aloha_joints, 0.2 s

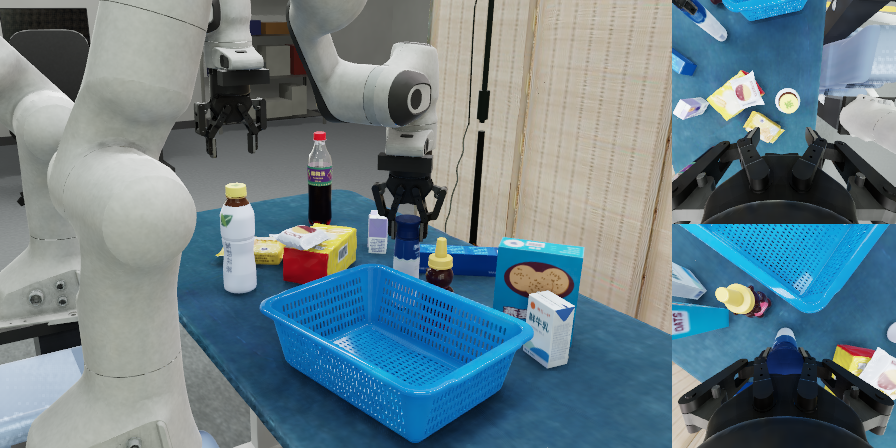R joints 4 18 16 -119 -7 136 114, 549 -49 150, 0 0 -100, -72 70 -1, 42. L joints -2 -41 -4 -159 -4 118 40, 317 212 275, -1 -1 -100, -100 -3 1, 72. Camera -140 -962 552, 48 82 -33, 86 -50 1
[-0.042, -0.719, -0.078, -2.783, -0.066, 2.062, 0.698, 0.84, 0.078, 0.313, 0.276, -2.081, -0.126, 2.379, 1.997, 0.49]

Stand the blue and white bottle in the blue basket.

[-0.079, -0.713, -0.127, -2.829, -0.093, 2.114, 0.651, 0.85, 0.076, 0.295, 0.279, -2.077, -0.118, 2.358, 1.991, 0.02]
